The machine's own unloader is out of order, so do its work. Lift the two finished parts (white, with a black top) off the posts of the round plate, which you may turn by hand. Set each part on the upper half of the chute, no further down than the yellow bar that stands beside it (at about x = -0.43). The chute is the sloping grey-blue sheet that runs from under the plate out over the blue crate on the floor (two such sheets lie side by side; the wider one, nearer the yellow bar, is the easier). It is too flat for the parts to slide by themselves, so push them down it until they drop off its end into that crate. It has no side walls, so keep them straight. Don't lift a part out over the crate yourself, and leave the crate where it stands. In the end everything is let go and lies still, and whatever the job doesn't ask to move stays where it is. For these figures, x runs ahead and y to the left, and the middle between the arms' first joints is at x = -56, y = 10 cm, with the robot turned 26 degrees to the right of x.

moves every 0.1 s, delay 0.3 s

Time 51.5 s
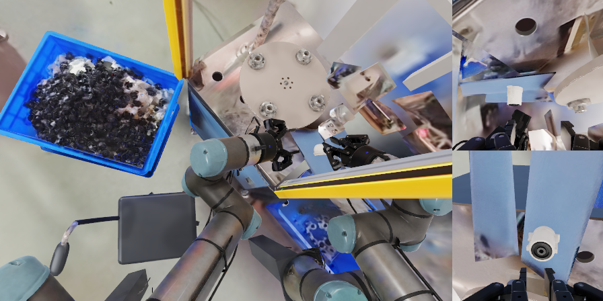C575 R602670298478581554425521437025 L572657294584547527479482596058

R500521499495502494500
R506516493492503491500
R509514488490504488500
R512511484488505486500
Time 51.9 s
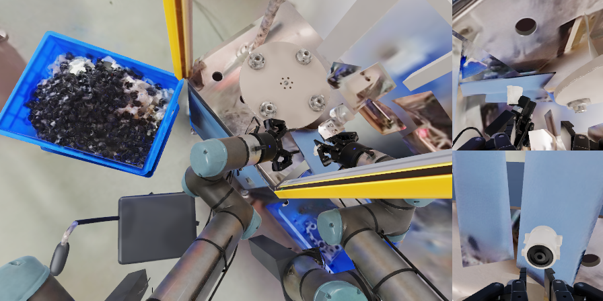C575 R600676301479582553425521437025 L572657294584547527479482596058

R513508483487505485500
R515508481486505484500
R516507479485505484500
R519507477484505484500
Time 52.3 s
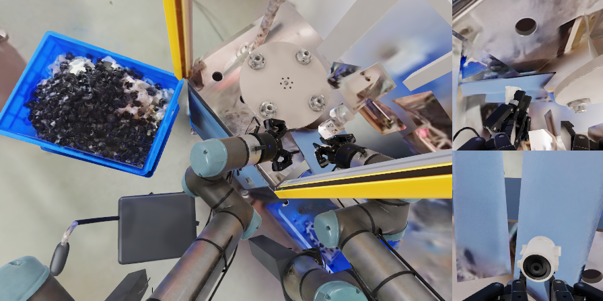C575 R602680298489588546425523438025 L572657294584547527479482596058

R520506475483505484500
R523507472483501485500
R524507471484498486500
R526507469485493490500
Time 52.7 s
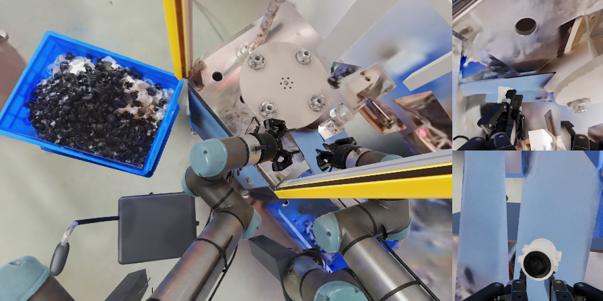C575 R606682293503594534426525438025 L572657294584547527479482596058

R526508468486489493500
R527509467488486498500
R527510466489485502500
R527510466490489505500
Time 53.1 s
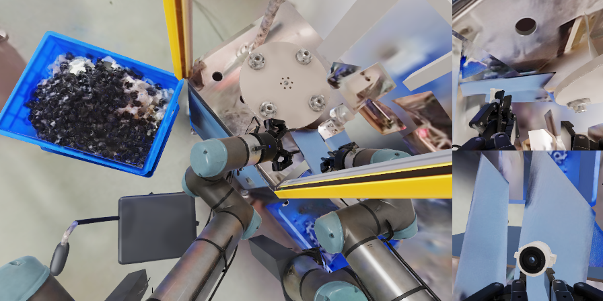C575 R612684286513597521430524432025 L572657294584547527479482596058

R527511466491492507500
R526510466492496508500
R525510467493498508500
R526510467494499507500
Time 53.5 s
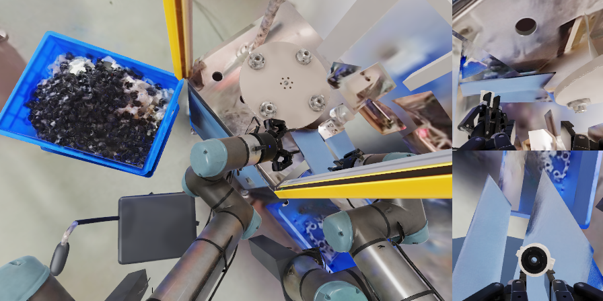C575 R619686278509599513438516423025 L572657294584547527479482596058

R526510466496499505500
R527510466497500503500
R528510465
R528510465
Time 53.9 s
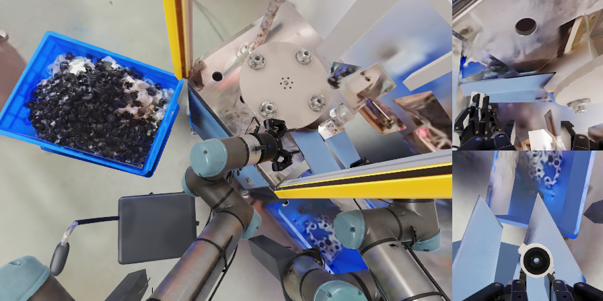C575 R625688270503600508439508422025 L572657294584547527479482596058

R528510465
R525509469
R522508473
R517506479
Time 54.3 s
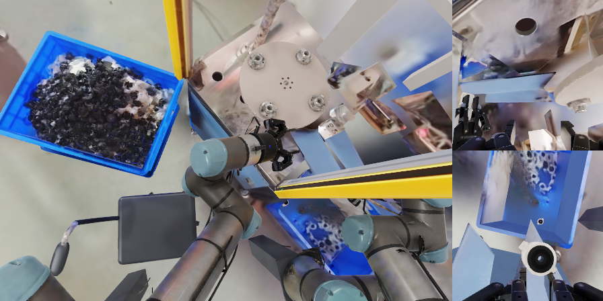C575 R632691261502600506438506421025 L572657294584547527479482596058

R513505484
R508503490
R505502494
R502501497
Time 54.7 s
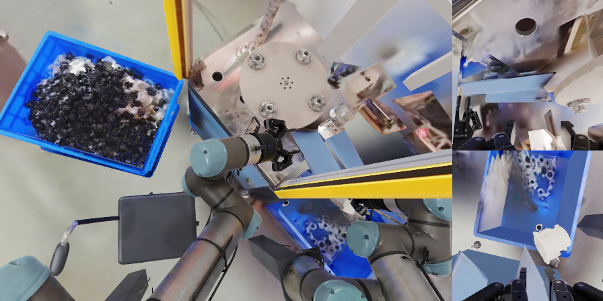C575 R637693255501600506438506422025 L572657294584547527479482596058

hold
hold
R500495500501500500533
R500490500501500500533
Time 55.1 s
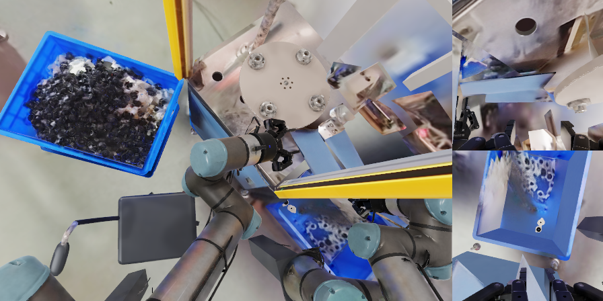C575 R638693254501600506438506422025 L572657294584547527479482596058

R500478500500500500533
R500467500500500500533
R501454501500500500523
R501445500500500500508
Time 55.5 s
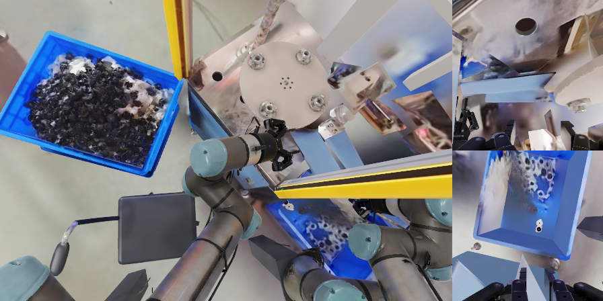C575 R638692254501600507438506422035 L572657294584547527479482596058

R500444500
R500447500
R500457500
R500466500
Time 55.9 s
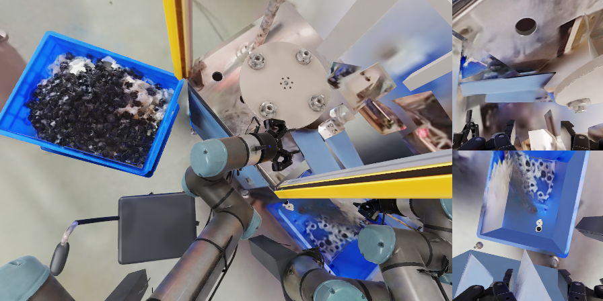C575 R639681254501600506438506422058 L572657294584547527479482596058

R500475500
R500482500
R500488500
R500493500
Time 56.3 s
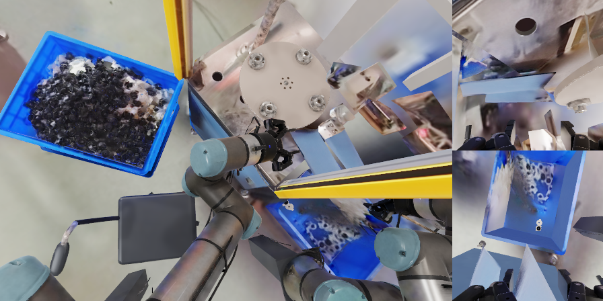C575 R638671254501600506438506422058 L572657294584547527479482596058

R500496500
R500498500
hold
hold
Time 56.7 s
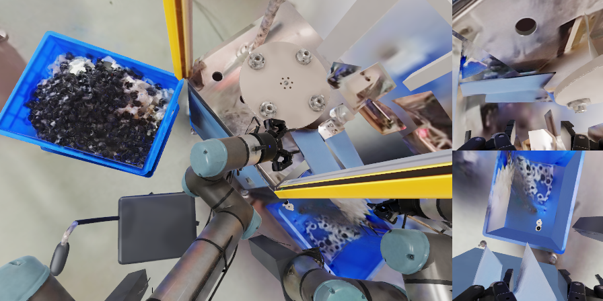C575 R638668254501600506438506422058 L572657294584547527479482596058

hold
hold
hold
hold
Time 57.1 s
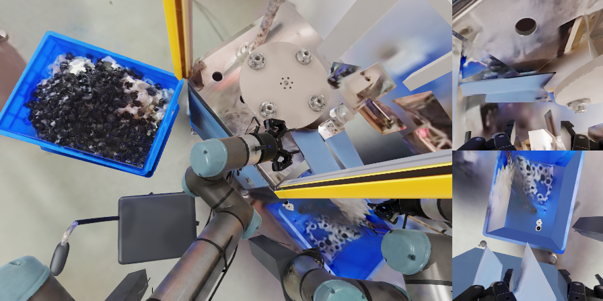C575 R639668254501600506438506422058 L572657294584547527479482596058

hold
hold
hold
hold
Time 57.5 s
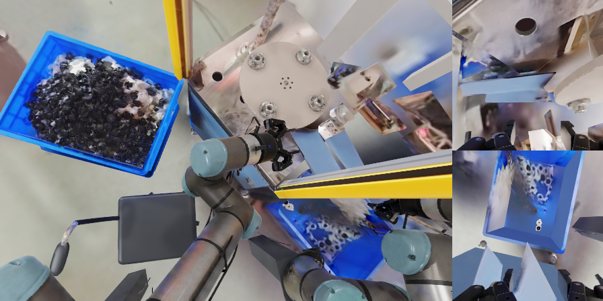C575 R639668254501600507438506422058 L572657294584547527479482596058

hold
hold
hold
hold
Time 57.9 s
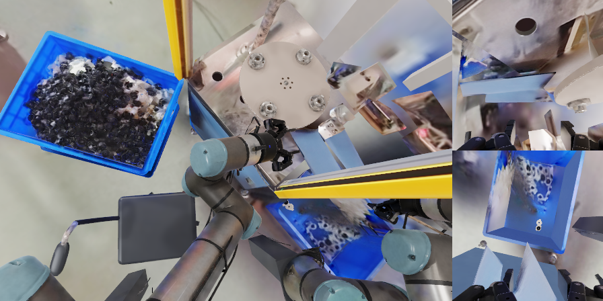C575 R639668254501600507438506422058 L572657294584547527479482596058

done
